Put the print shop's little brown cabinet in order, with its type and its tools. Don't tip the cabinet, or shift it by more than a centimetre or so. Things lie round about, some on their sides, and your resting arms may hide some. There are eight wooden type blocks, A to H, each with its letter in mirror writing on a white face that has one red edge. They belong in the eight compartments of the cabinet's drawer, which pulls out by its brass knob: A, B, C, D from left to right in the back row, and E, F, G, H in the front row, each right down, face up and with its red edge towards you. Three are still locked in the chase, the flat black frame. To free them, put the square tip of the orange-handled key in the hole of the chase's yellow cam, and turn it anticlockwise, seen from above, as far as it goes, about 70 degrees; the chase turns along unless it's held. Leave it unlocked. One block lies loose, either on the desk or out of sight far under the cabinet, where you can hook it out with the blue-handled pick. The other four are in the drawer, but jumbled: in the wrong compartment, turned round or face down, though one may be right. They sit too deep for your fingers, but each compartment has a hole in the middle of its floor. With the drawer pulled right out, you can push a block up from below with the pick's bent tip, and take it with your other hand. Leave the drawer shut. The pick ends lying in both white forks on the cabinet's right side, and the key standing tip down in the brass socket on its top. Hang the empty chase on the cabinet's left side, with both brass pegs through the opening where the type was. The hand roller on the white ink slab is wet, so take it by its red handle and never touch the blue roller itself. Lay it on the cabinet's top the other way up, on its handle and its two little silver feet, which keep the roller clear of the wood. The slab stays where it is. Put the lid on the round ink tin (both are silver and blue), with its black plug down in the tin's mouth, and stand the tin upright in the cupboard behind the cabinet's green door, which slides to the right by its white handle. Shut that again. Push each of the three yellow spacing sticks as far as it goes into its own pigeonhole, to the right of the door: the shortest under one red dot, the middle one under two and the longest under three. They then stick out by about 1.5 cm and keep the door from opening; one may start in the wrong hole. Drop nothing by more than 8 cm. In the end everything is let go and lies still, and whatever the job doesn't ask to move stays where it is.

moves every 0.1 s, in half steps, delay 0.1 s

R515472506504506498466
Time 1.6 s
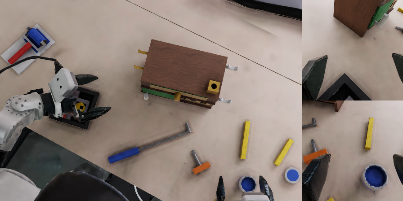C579 R552694245500549587600496502082e524669169 L475695292587539530542473413082e415673237

R529442511507512496466
R552456520511520494479
R567490523514526492500
R564516517511524494500
R571524505505528497500
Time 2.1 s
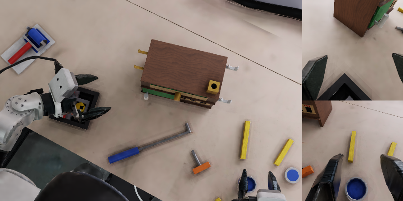C579 R560688249513543590599494489049e526671173 L475695292587539530542473413082e415673237

R576522497502530499500
R568518495501528502500
R561514483496528505500
R551512477493526508500
R546512475494526510500
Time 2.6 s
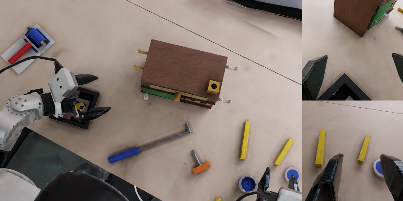C579 R575693247532544584594495467049e528674177 L475695292587539530542473413082e415673237

R528504485497516506500
R521506493498510505500
R517510498498508505500
R520512498499510503500
R518512499499508503500
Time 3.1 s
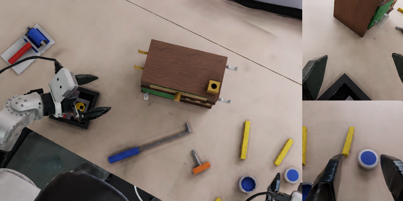C579 R579696245537548580591498459049e528675179 L475695292587539530542473413082e415673237

R514512501499506503500
R514510501499506503500
R513508500498506501500
R512506500498506501500
R507504501
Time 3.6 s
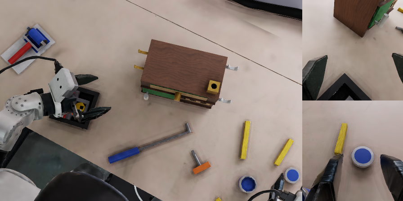C579 R582699244540549577589500454049e529675180 L475695292587539530542473413082e415673237

R505500502
R504498503
R502498504
R502496504
R502496504
R502496504
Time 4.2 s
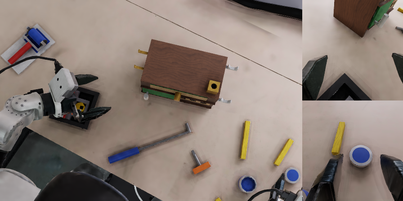C579 R583699244540550577588500453049e529675181 L475695292587539530542473413082e415673237

hold
hold
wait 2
R506508506
R508514510
R508520511
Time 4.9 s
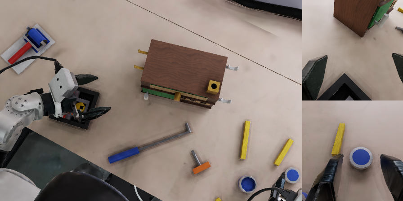C579 R583700245541550577588500453049e530676181 L475695292587539530542473413082e415673237

R504514507
R503514505
R501514506
R502516508
R502518508
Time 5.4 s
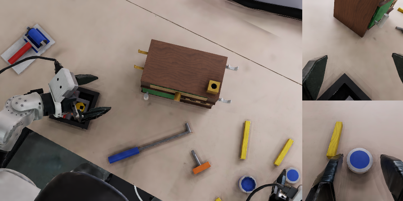C579 R585702246541550576588499453049e530676183 L475695292587539530542473413082e415673237

R502516508
R500510504
R497506504
R496502502
R496504502
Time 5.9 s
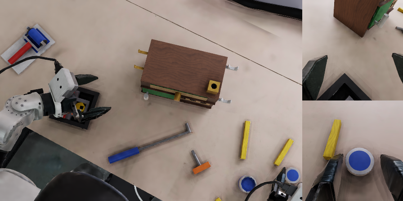C579 R585704247541550576588499453049e531677185 L475695292587539530542473413082e415673237

hold
R496502502
hold
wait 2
R501500502500498500460
R501498502500498500460
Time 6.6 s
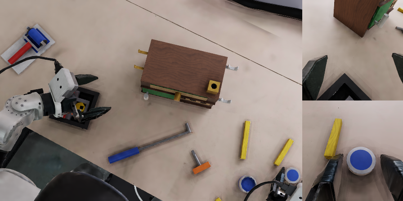C579 R585705247541550576588500453042e530677185 L475695292587539530542473413082e415673237

R500500500500500500465
R502500499500500500466
R502500499500500500466
R502488499
R502476499
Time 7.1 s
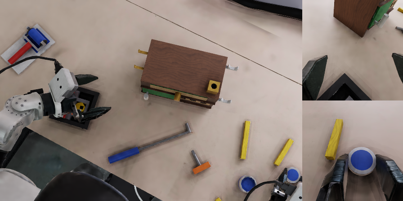C579 R585705248540550577589500454035e531677185 L475695292587539530542473413082e415673237

R496460497
R491452496
R467456482500490500490
R447460470500482500490
R433462466503478501490
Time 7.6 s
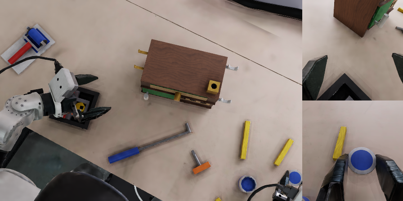C579 R580697244537552577591499458035e530674180 L475695292587539530542473413082e415673237

R426464477504474500490
R426472486504472500490
R432478492504474500490
R450484496504480500490
R462496502504484500490
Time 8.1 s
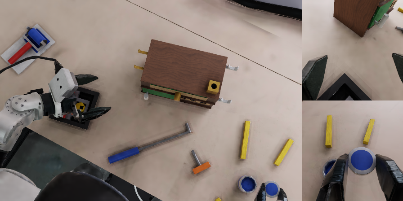C579 R567693240523551583596499474035e525671171 L475695292587539530542473413082e415673237

R471508505503488501490
R473516505503490501490
R478520501500494500490
R484518500498494501490
R486516499
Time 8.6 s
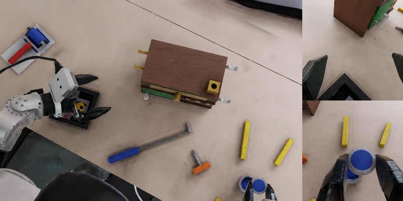C579 R561694242515548586598500483035e523670170 L475695292587539530542473413082e415673237

R486516499498496501490
R486514499500496500490
R487514498500496500490
R494510497
R495508496
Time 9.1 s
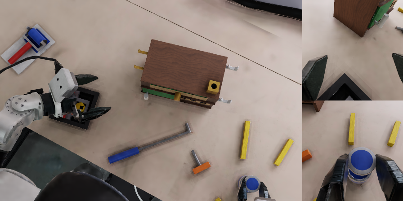C579 R558696243512548587599499487035e522671170 L475695292587539530542473413082e415673237

R498506496
R500506496
R500504496
R499506494
R500504496
hold
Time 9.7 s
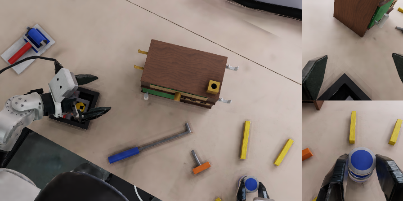C579 R558696243512549587599499487035e521671170 L475695292587539530542473413082e415673237

hold
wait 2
R500504500
R500508500
R500512500
R500512500
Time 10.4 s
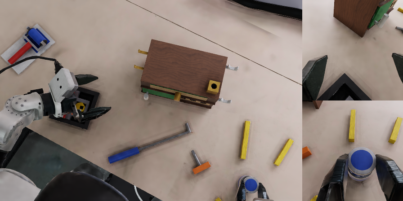C579 R558697242512549586599499486035e521671170 L475695292587539530542473413082e415673237

R498510501
R498506501
R499504503
R499504503
R498506501
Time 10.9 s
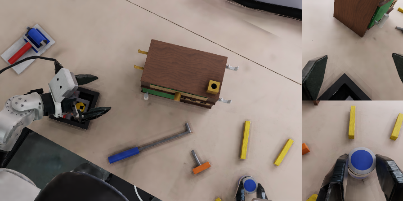C579 R558699242512549586599499486035e521671170 L475695292587539530542473413082e415673237

R500506500
R500506500
R499506503
R499504503
hold
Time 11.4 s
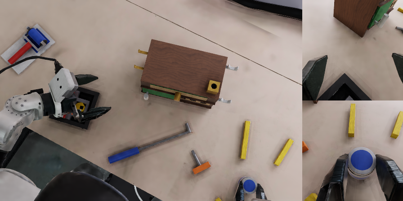C579 R558700242512549586599499486035e520671170 L475695292587539530542473413082e415673237

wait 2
R498496501
R498488501
R498490501
R501492502
R502494504
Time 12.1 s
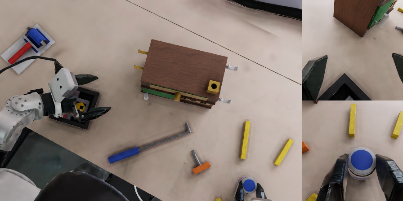C579 R558700242512550586599499486035e520671170 L475695292587539530542473413082e415673237

R501498502
R501500502
R501500502
R499502503
hold
R499504503
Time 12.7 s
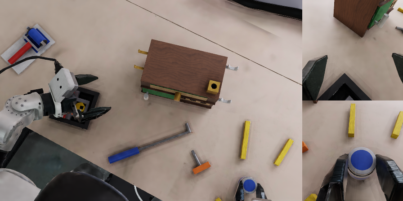C579 R558700242512549586599499486035e520671170 L475695292587539530542473413082e415673237

R501506502
R500506500
R499506498
R499504498
R499504498
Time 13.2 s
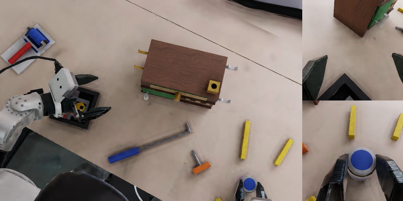C579 R558700243512548587599499487035e520672171 L475695292587539530542473413082e415673237

R499506498
R499504498
R499504498
R499504498
R499498498
R499490498
R497492499
R498492501
R499494503
R499496503
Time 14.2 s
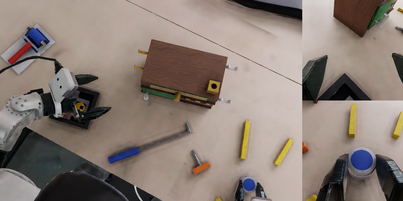C579 R558700242512550586599499486035e521672171 L475695292587539530542473413082e415673237

R499498503
R499500503
hold
R498502501
R500504500
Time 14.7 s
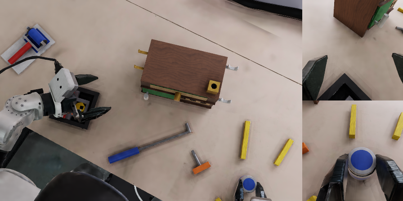C579 R558700243512549586599499487035e520672171 L475695292587539530542473413082e415673237

R500506500
R500506500
R499506498
R498508496
R498506496
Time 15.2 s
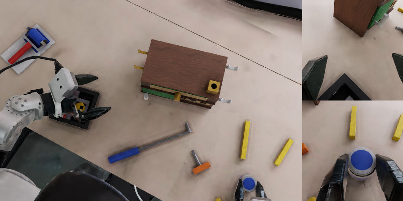C579 R558700243512548587599499487035e520672171 L475695292587539530542473413082e415673237

R499506498
R499506498
R499506498
R499506498
R499500498
R498492496
R501494497
R504494500501498502490
R504496500
R504498500
R504500500
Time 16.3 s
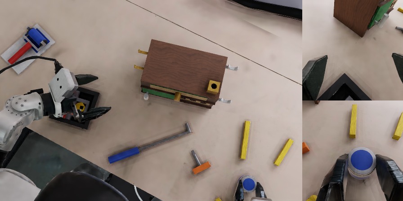C579 R558700243511549587599500488035e521672171 L475695292587539530542473413082e415673237

R504502500
R504504498
R502506499
R502508499
R502508499
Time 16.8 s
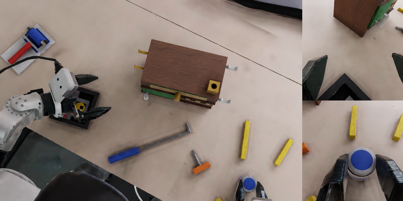C579 R558700243510547587599500488035e521672171 L475695292587539530542473413082e415673237

R501510497
R500508496
R500508496
R501508497
R501508497
R500508496
R500508496
R500508496
R500500496
R500494496
R500494496
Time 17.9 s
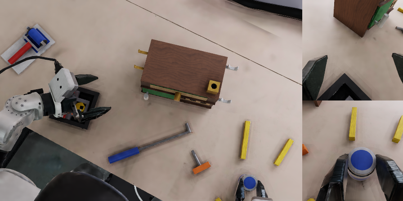C579 R558700243511547588599500488035e521672171 L475695292587539530542473413082e415673237

R500496496497498499490
R501498497
hold
R502500499
R502502499
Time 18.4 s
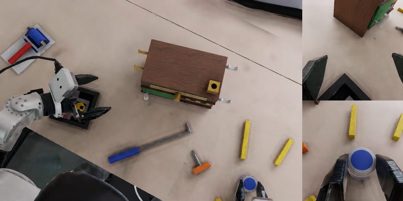C579 R558700243510549587599500488035e521672171 L475695292587539530542473413082e415673237

R502504499
R502506499
R500506500
R500508500
R499510498
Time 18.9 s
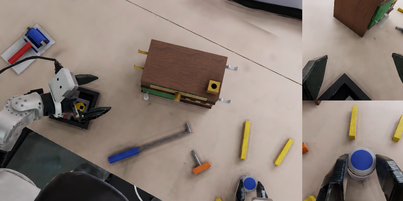C579 R558700243510547587599499489035e521672171 L475695292587539530542473413082e415673237

R499510498
R500510496
R500508496
R501508497
R499508498
R498508496
R500508496
R498502496
R500494496
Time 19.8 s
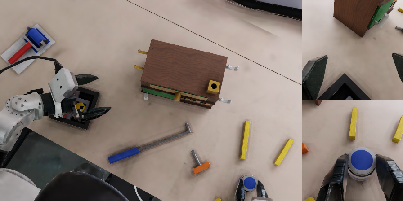C579 R558700243510547588599499490035e521672171 L475695292587539530542473413082e415673237

R499496498
R501496497498498501490
R500498500
R501500502
R503502501
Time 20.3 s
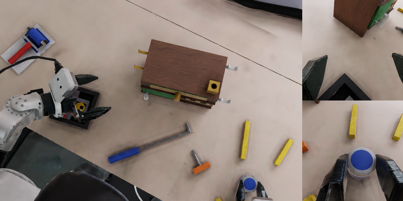C579 R558700243509549587599499490035e522672171 L475695292587539530542473413082e415673237

hold
R502506499
R500508500
R500510500
R499510498
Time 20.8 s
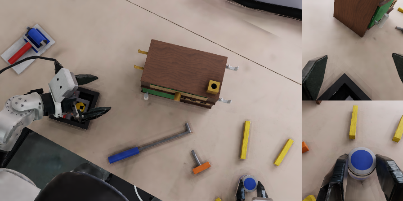C579 R558700243509548587600499491035e522672171 L475695292587539530542473413082e415673237

R499510498
R498510496
R498510496
R498510496
R499508498
R499508498
R499510498
R498510496
R498498496
R498486496
R498486496
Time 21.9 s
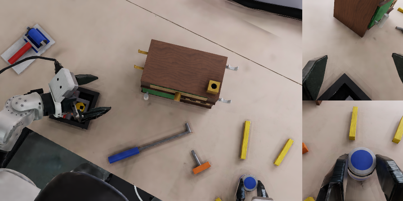C579 R558700243509548587600499490035e522672171 L475695292587539530542473413082e415673237

R502486499
R502488504
R502490504
R500490504
R500490504
R500492504
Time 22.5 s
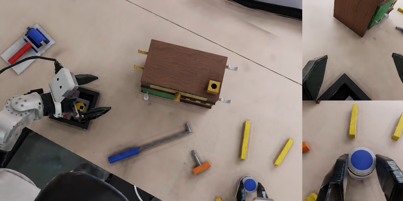C579 R558700242509550586599500489035e522671171 L475695292587539530542473413082e415673237

R501494502
hold
hold
hold
hold
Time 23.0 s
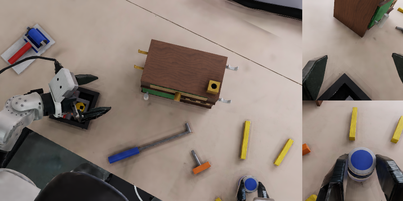C579 R558699243509549587599500490035e523671170 L475695292587539530542473413082e415673237

hold
R500460500
R499420498502502499490
R498426496
R495456496501506502490
R500502496499506503490
R501526497
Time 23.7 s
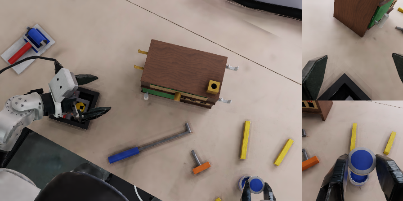C579 R558687243511547587599499489035e524669169 L475695292587539530542473413082e415673237

R501538497
R503538496
R503532496
R503528496
R501526497
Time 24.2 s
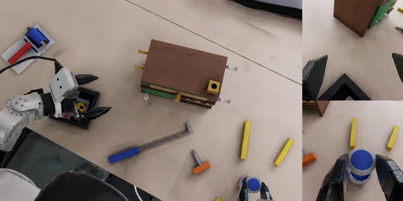C579 R558693243511547587599500488035e522670169 L475695292587539530542473413082e415673237

R501524497
R501524497
R501520497
R499514498
R500508500
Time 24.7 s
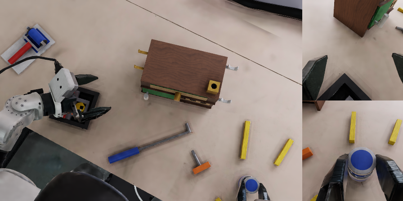C579 R558696242511548587599500487035e521670170 L475695292587539530542473413082e415673237

R500506500
R500506500
R500506500
hold
hold
